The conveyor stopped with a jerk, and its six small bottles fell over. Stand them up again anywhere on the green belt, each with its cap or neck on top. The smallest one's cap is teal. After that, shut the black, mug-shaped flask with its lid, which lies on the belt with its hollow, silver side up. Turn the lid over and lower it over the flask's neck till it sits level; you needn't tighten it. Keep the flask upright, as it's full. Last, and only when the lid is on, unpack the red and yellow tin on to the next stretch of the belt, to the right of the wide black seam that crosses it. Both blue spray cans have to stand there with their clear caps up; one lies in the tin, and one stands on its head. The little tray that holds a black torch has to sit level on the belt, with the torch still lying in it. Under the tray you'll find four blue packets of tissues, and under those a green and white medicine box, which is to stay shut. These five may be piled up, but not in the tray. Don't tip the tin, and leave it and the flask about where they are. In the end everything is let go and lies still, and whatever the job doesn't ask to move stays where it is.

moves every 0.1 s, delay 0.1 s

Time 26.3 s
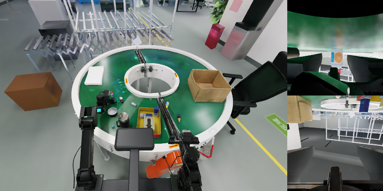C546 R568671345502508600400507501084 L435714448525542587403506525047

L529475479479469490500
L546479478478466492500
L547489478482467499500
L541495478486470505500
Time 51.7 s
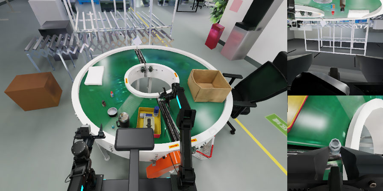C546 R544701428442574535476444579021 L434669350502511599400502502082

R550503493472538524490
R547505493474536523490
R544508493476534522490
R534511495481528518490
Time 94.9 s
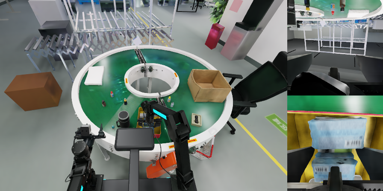C546 R521711368499600498400499498083 L434669350502511599400501502083

R501514502
R501512502
R501507501500500500478
R501504500500500500478
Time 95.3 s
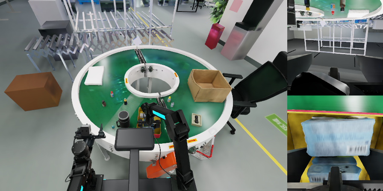C546 R521715368499600498400499498079 L434669350502511599400501502083

R501502500500500500487
R501502500500500500489
R501502500500500500490
R501502500500500500490
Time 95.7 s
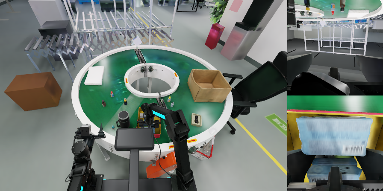C546 R521716368499600499400499498072 L434669350502511599400501502083

R501499500
R501496500
R501487500
R501479500
R500474501
R500475501
R500482500
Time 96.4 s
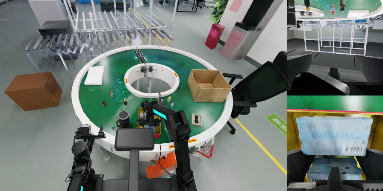C546 R521710369499600499400499498072 L434669350502511599400501502083

R500486499
R500491500
R500494500
R499495501
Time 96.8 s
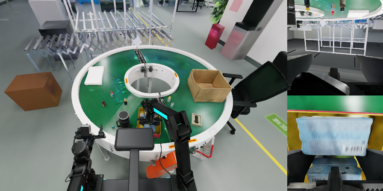C546 R521707368499600498400499498072 L434669350502511599400501502083

R499495501
R499495501
R499495501
R499497501
hold
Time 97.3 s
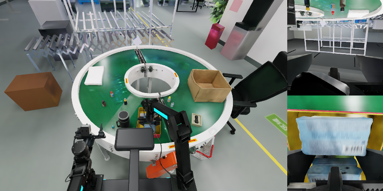C546 R521706368499600498400499498072 L434669350502511599400501502083

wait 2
R503494501
R507490502
R519479504500499500490
R529471504500497499490
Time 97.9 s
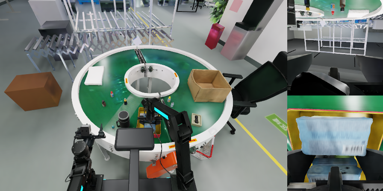C546 R523703369499600499400499498072 L434669350502511599400501502083

R544471506499491499490
R553476508499486499490
R559487510499482499490
R560493512499480499490
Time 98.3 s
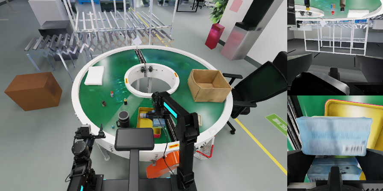C546 R539693374500600499401499489072 L434669350502511599400501502083

R558501516500483500490
R556507520500487500490
R554514523499492500490
R552518525499496500490
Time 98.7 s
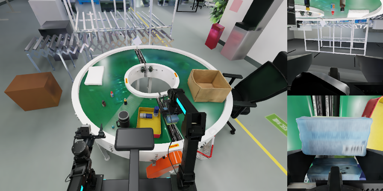C546 R562692382501600499404501473072 L434669350502511599400501502083

R549524524
R548529523500499501490
R541534520500500501490
R534537518
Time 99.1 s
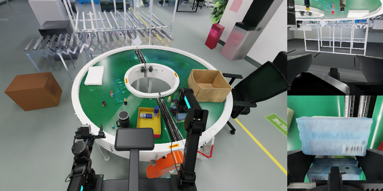C546 R581702391501600498404501472072 L434669350502511599400501502083

R518535512
R508532507
R500523504
R499519502
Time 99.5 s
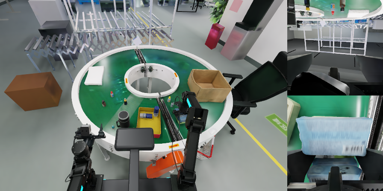C546 R588713395501600498404501472072 L434669350502511599400501502083

R499511501
R499507500
R498505499500500502514
R498505499500500502513
